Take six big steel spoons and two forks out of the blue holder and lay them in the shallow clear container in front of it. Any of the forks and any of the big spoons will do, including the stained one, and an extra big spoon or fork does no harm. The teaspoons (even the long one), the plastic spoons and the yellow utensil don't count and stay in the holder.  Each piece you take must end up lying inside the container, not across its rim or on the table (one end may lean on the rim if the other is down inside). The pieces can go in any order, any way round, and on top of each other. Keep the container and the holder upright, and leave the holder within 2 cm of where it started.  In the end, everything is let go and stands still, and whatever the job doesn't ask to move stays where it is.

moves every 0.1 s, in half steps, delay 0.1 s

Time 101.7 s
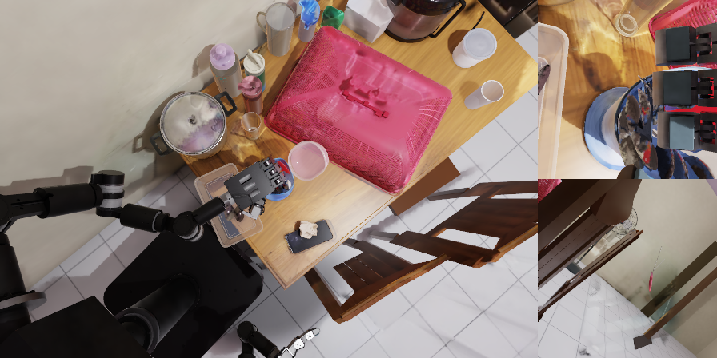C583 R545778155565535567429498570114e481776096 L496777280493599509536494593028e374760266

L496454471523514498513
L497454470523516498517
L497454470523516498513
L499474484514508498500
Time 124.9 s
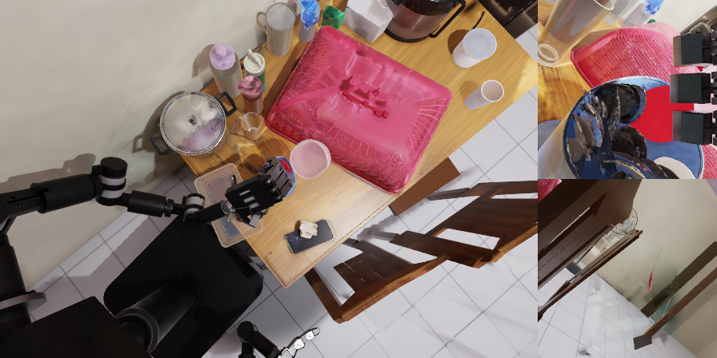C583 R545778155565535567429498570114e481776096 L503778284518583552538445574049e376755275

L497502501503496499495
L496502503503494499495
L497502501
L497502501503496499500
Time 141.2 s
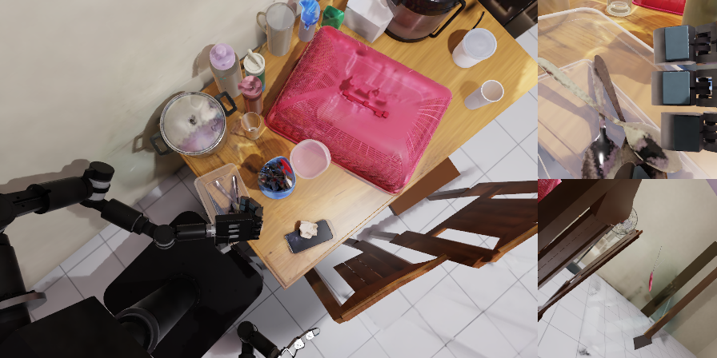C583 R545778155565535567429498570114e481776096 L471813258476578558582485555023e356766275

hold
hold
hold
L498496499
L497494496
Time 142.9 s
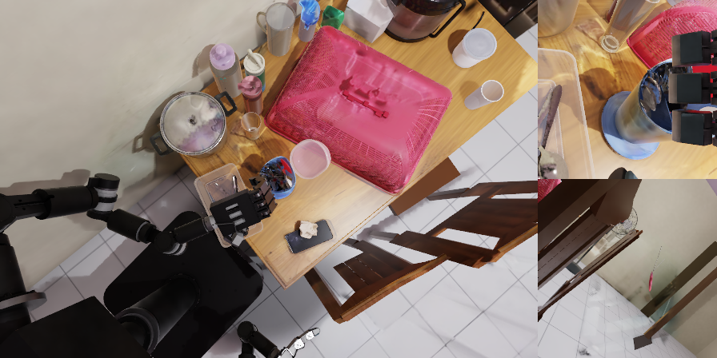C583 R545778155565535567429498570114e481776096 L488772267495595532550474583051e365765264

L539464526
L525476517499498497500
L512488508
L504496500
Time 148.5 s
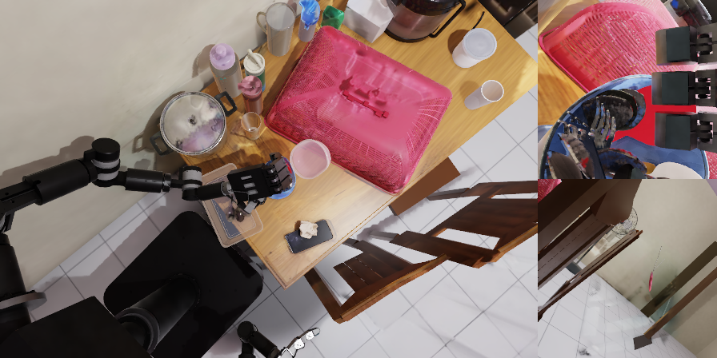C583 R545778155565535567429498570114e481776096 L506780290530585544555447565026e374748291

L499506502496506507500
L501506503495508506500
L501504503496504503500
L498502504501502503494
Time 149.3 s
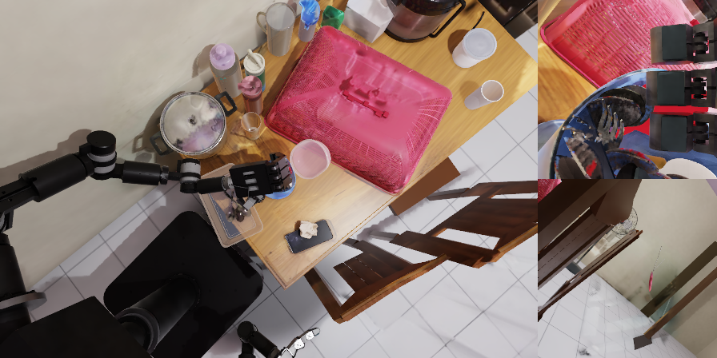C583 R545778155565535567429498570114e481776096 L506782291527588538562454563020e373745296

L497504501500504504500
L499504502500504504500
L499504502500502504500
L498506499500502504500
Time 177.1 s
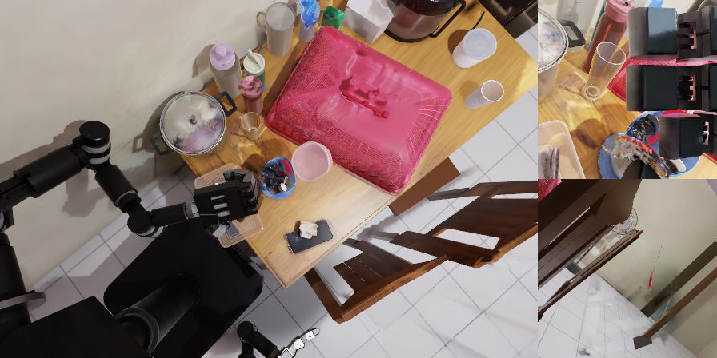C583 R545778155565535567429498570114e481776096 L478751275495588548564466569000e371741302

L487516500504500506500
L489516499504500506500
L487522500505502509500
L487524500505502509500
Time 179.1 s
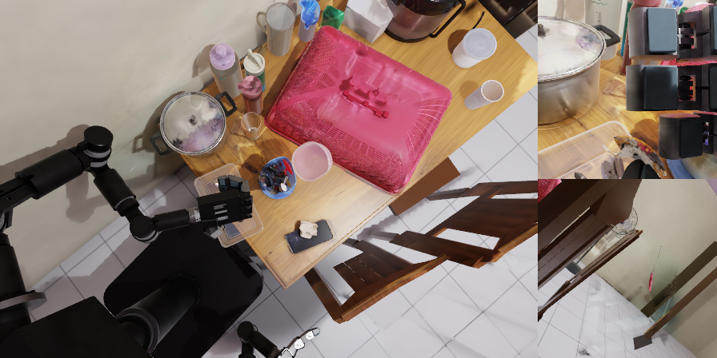C583 R545778155565535567429498570114e481776096 L466775276473574561573475563000e367745301

L494518499
L496518498501500503500
L498524499
L497528501
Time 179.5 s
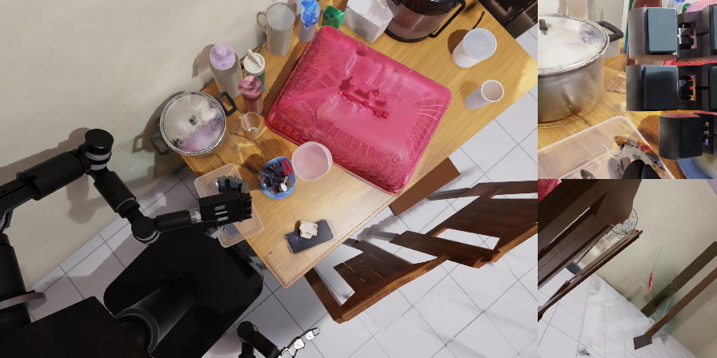C583 R545778155565535567429498570114e481776096 L465780276471573562574476563000e366748299

L497522501502500501500
L499522497
L501526498
L500528500
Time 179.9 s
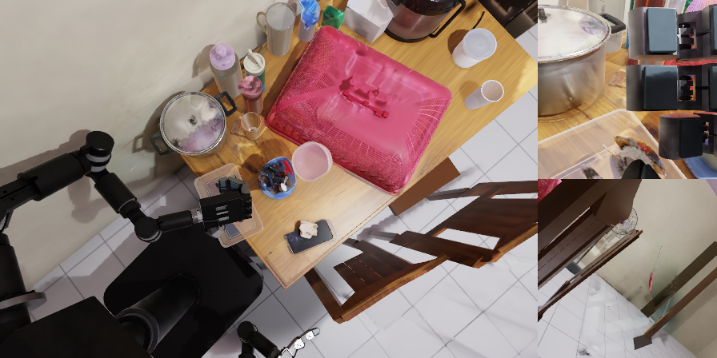C583 R545778155565535567429498570114e481776096 L464785276471573562574476563000e364750298

L500518500
L503512490
L506514483e500516478
L504514482e499516479
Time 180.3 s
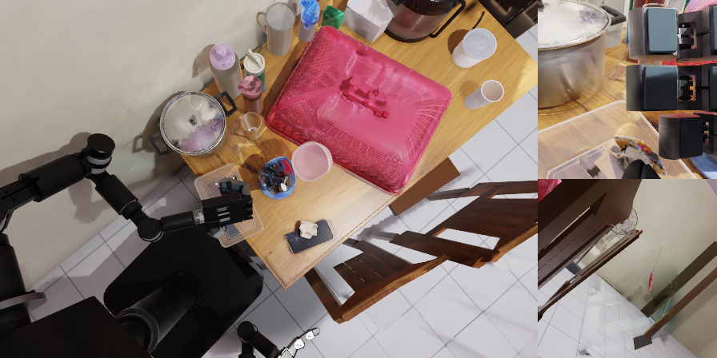C583 R545778155565535567429498570114e481776096 L465789275471572562574476563000e364751296

L508514484497504501500
L515514483497506501500
L515516483497508501500
L513516482497508501500
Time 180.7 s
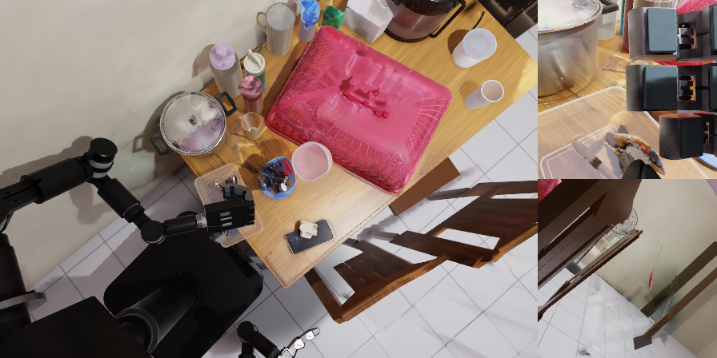C583 R545778155565535567429498570114e481776096 L467793271472573563576477560000e364753293

L512516484497506501500
L512518484497506501500
L512520484497508501500
L510518485497506501500
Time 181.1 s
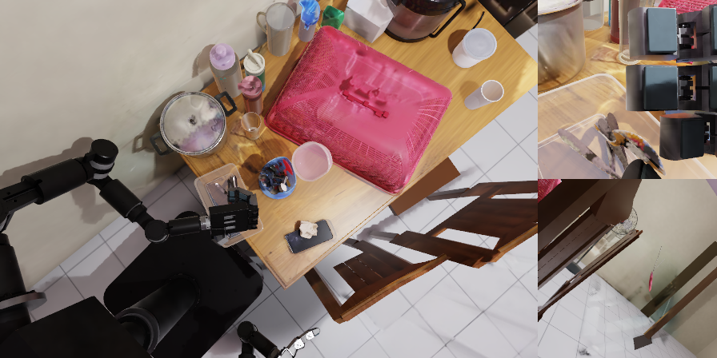C583 R545778155565535567429498570114e481776096 L470796268475574562579479557000e365753293

L507518486497506501500
L508520484496508500500
L510520485497506501500
L508518488497506501500
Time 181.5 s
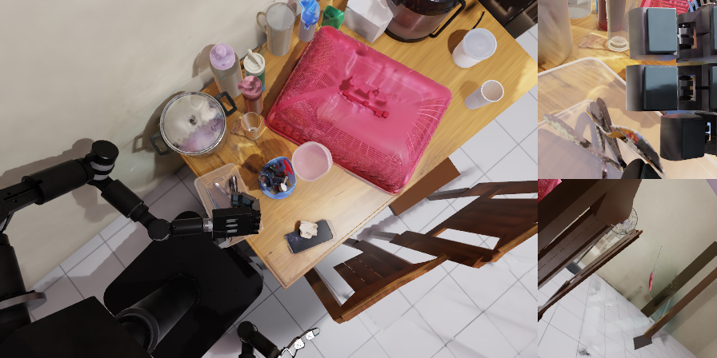C583 R545778155565535567429498570114e481776096 L472800265478575562582480553000e365754292

L505516489497506501500
L503516490497506501500
L503516490
L503514490499504502500
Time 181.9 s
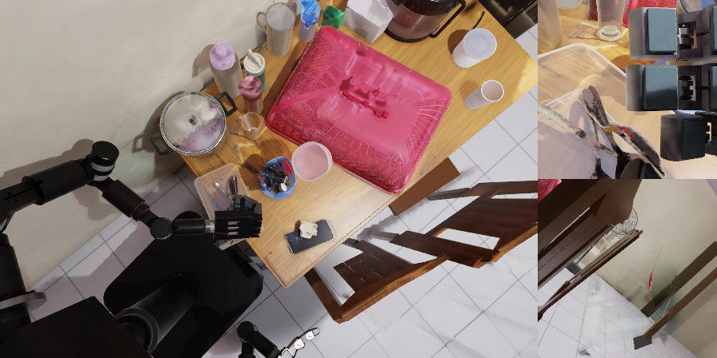C583 R545778155565535567429498570114e481776096 L473804262480576561585482550000e365754291

L504512493
L504510493498504499500
L503508495
L500506496498502499500
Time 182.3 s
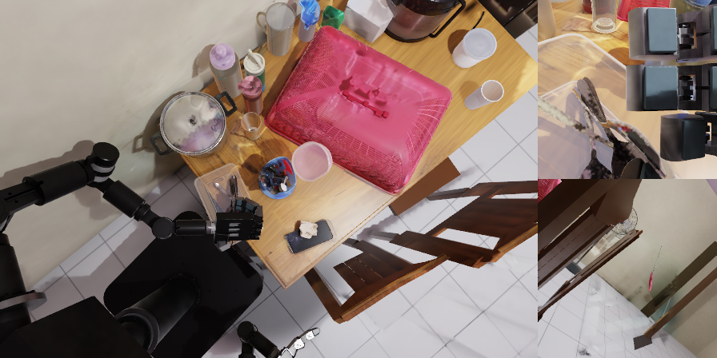C583 R545778155565535567429498570114e481776096 L473807260481577561586483548000e364755291

L500508496497502501500
L502508496
L501508498500502500500
L499506497
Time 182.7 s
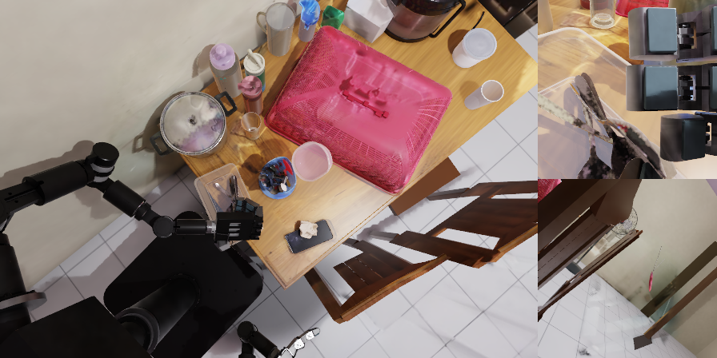C583 R545778155565535567429498570114e481776096 L473808260482577561587484547000e364755290

L500506496500502500500
L502506496
L501504498499502502500
L501504498
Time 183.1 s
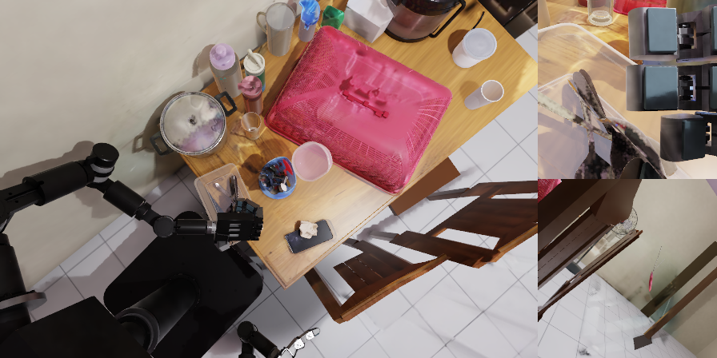C583 R545778155565535567429498570114e481776096 L473810259482577561587484546000e363756290

L501504498498502499500
L501504498
L499504497
L499504497
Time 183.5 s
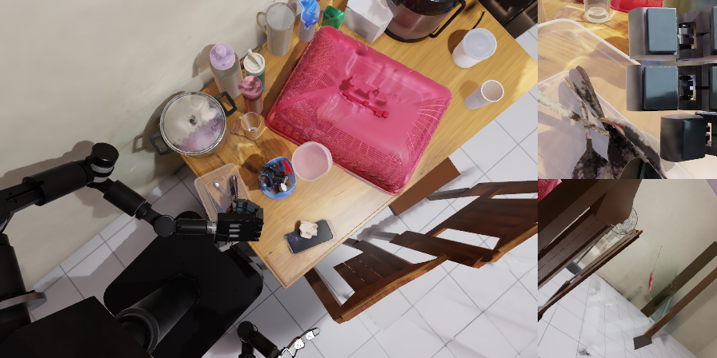C583 R545778155565535567429498570114e481776096 L474811259483578561588484545000e363756290

L501504498499502502500
L501506498
L501504498
L501504498498502499500
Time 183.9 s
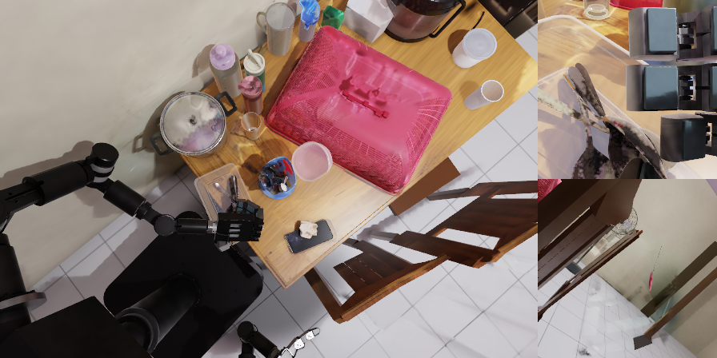C583 R545778155565535567429498570114e481776096 L473812259483578560588485544000e363756290

hold
hold
hold
hold
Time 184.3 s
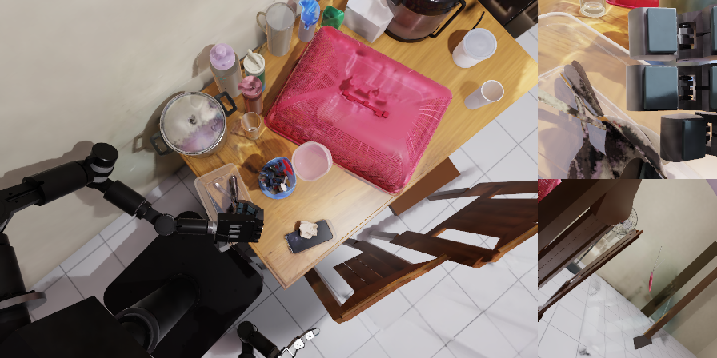C583 R545778155565535567429498570114e481776096 L474812258484578560589485543000e363756290

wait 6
L498500499500500500522
L498500499500500500522
L500500500500500500507
hold
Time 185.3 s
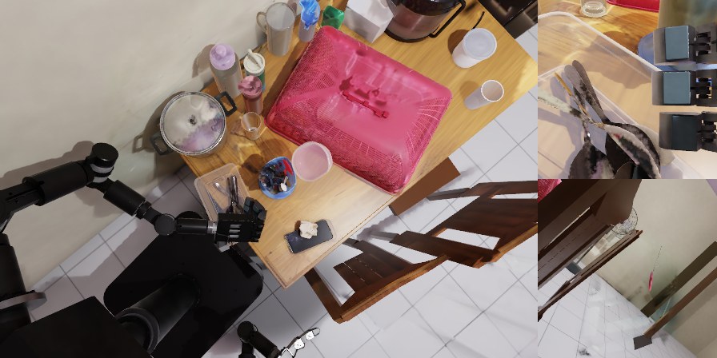C583 R545778155565535567429498570114e481776096 L474812258484578560589485543023e363756290

hold
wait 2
L499498497
L495494496
L495458496496492494500
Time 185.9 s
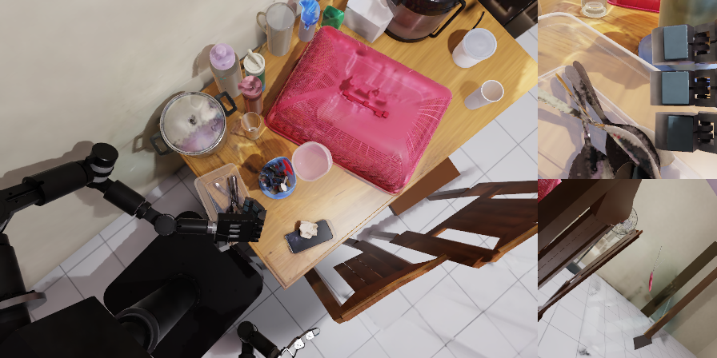C583 R545778155565535567429498570114e481776096 L474812258484578560589485544022e363756290

L497424496493486488500
L502424501490480484500
L505432503486476482500
L511446505487476480505
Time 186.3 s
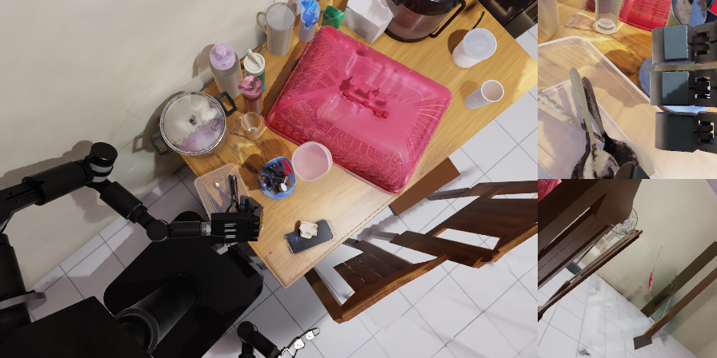C583 R545778155565535567429498570114e481776096 L473797258485583553581480555022e362757289

L513456504487476480505
L515456505487476480500
L518456509486476478500
L530448517488476479509
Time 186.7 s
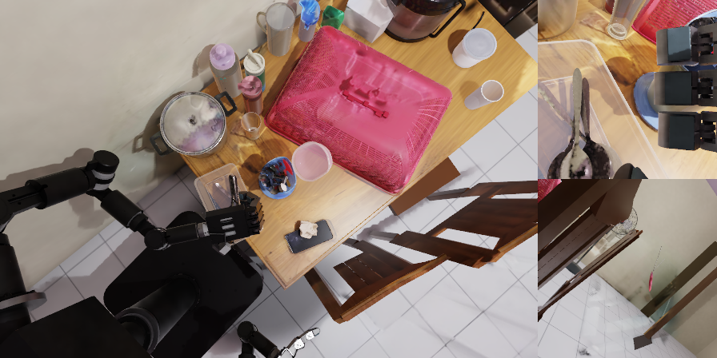C583 R545778155565535567429498570114e481776096 L477787259490591541566475571027e363760283

L539440526489476481508
L553436537491484487512
L563436544495490493511
L558444541496492494514
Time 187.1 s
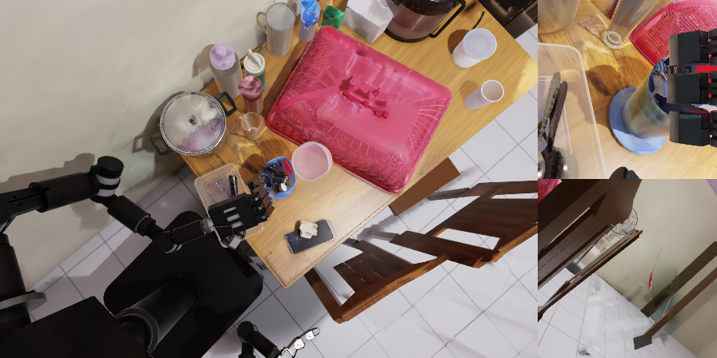C583 R545778155565535567429498570114e481776096 L486775265495594533552474582045e369759278

L550452535496494494510
L534466526
L523476516
L512488508
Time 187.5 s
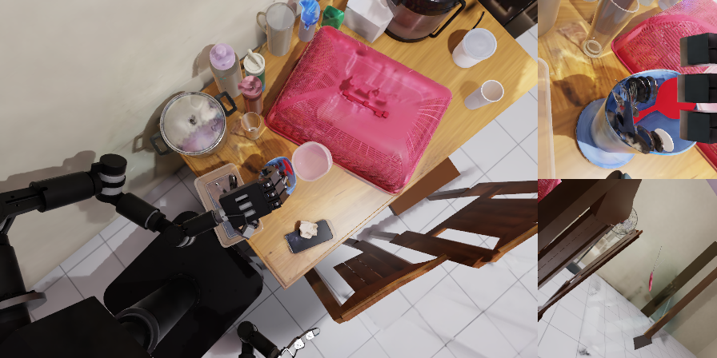C583 R545778155565535567429498570114e481776096 L495766272497595531548474584057e376754278

hold
hold
hold
L497506510504502497500
L498512519510504494500
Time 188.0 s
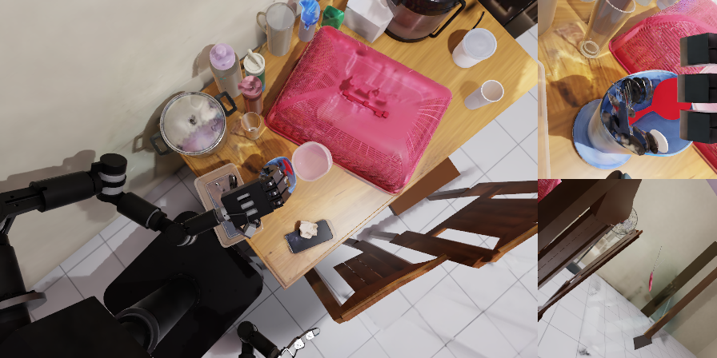C583 R545778155565535567429498570114e481776096 L496765273498595531548474584057e376753279

L496514527512504495500
L495516524512504495500
L495514524512504495500
L495514524513506495500
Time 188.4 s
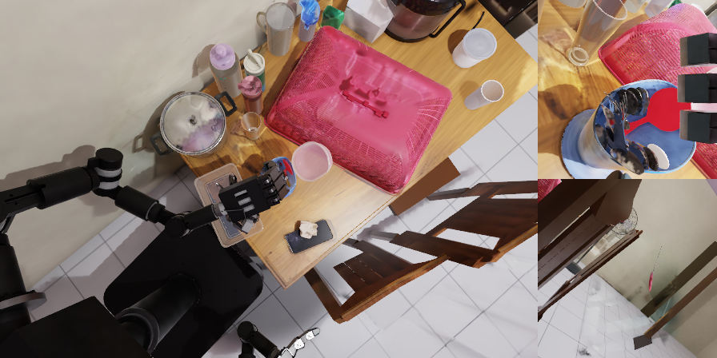C583 R545778155565535567429498570114e481776096 L496767278504593538549465580057e373754284

L495516524513506495500
L496514522513504495500
L496514522512504495500
L495514524512506495500
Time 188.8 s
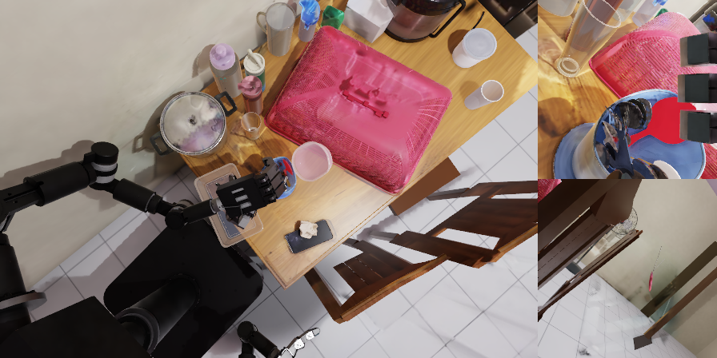C583 R545778155565535567429498570114e481776096 L495771282509589545550457575058e369753289

L496514527513504495500
L497512525513504495500
L496512522512506495500
L495514524512504495500
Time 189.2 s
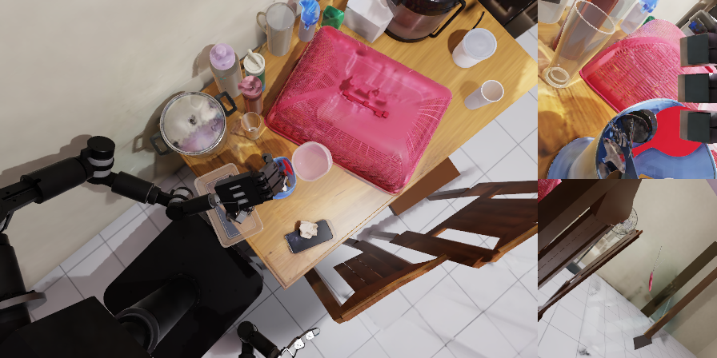C583 R545778155565535567429498570114e481776096 L494774287514584552552449569058e367752293

L497516525513504495500
L498512519511504496500
L499514515506502496500
L501518512
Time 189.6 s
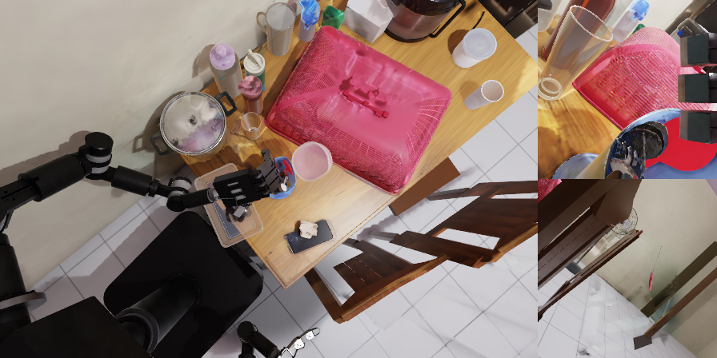C583 R545778155565535567429498570114e481776096 L493778291518580558552442563058e366751296

L503514508
L508506506505498494500
L513502504508494488500
L510502503506496492500
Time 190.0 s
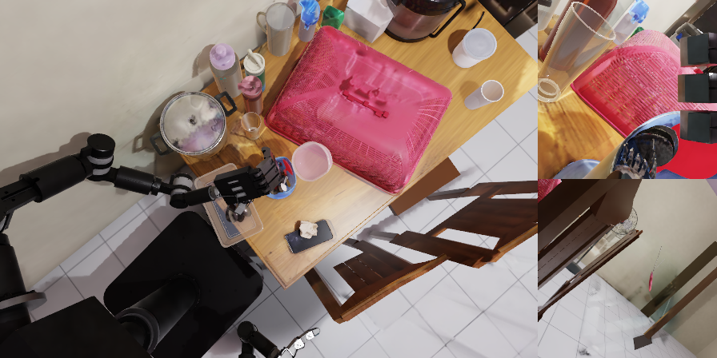C583 R545778155565535567429498570114e481776096 L495780294520577560548439562058e367751294

L511500501505496494500
L512500503506494492500
L511500501504496491500
L510498498508500493500
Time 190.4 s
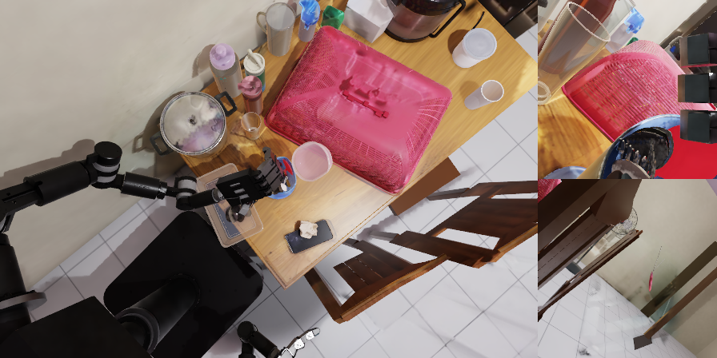C583 R545778155565535567429498570114e481776096 L497781295523573564543433561058e372751289

L507494495511504496500
L507494495510504498500
L504496495505502498500
L504498495504502500491
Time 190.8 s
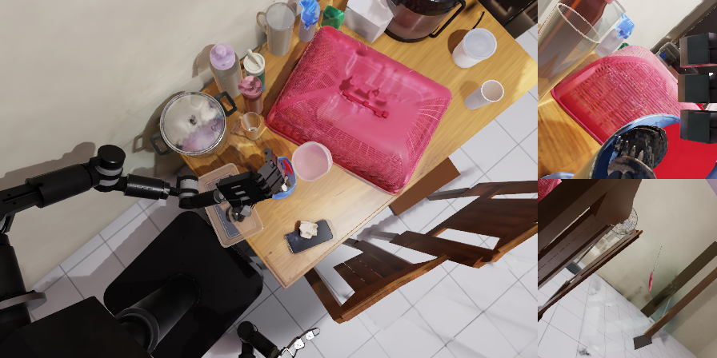C583 R545778155565535567429498570114e481776096 L498780294525569568541429556058e374751287

L505500498504504502491
L506498496504504502500
L504498497504504500500
L504500497504504502494
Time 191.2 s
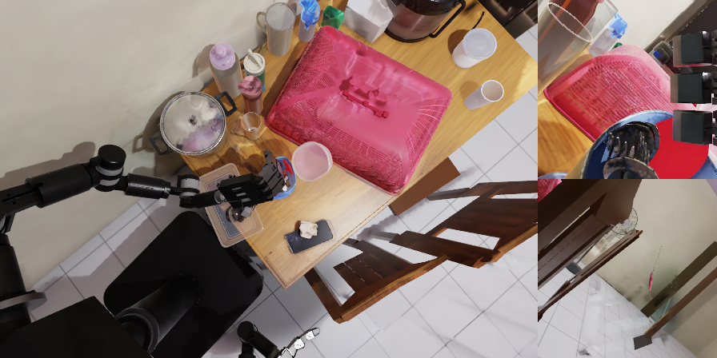C583 R545778155565535567429498570114e481776096 L500780293527567569543427553049e375750287

L504500497503504504494
L504500500501504503500
L505500498501504503500
L504500497503504504500
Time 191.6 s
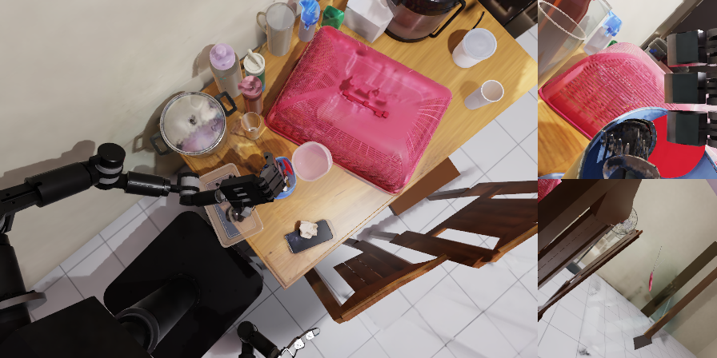C583 R545778155565535567429498570114e481776096 L500780292528566570546427551042e375749289

L503502499500504504494
L504502500500504504494
L504502500500504504500
L503502499497504505500
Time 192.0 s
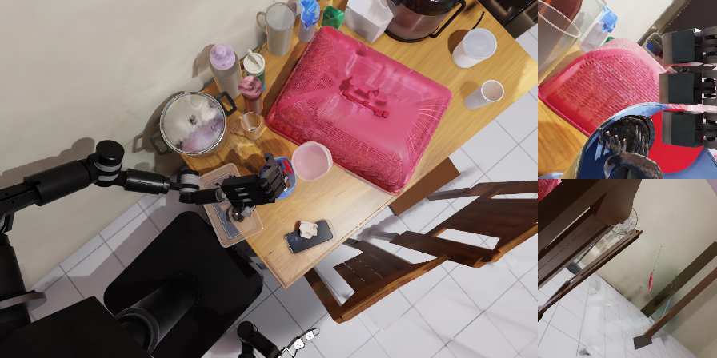C583 R545778155565535567429498570114e481776096 L501780292528567569550428549036e375748291

L503502499499504506500
hold
hold
hold
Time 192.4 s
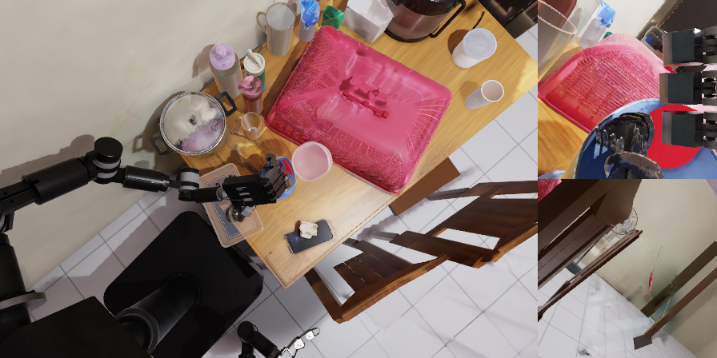C583 R545778155565535567429498570114e481776096 L502780292527568568553430548036e374746293

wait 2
L504502497496506505489
L505504498489510508489
L504504502491508509500
L504504500492508507500
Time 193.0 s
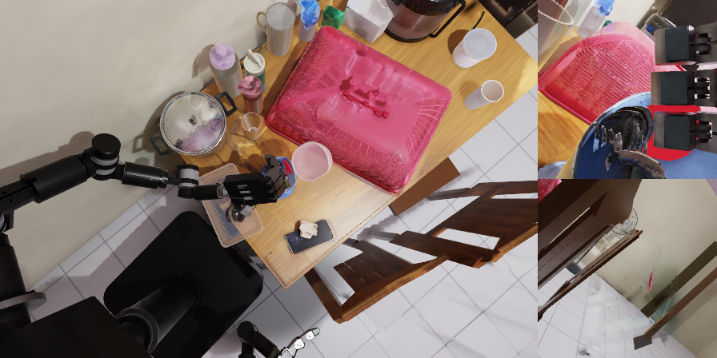C583 R545778155565535567429498570114e481776096 L502781291528572564558435549025e374745295

L503502499493506505500
L502500501496504505500
L501504498496502505495
L500504500496498505495
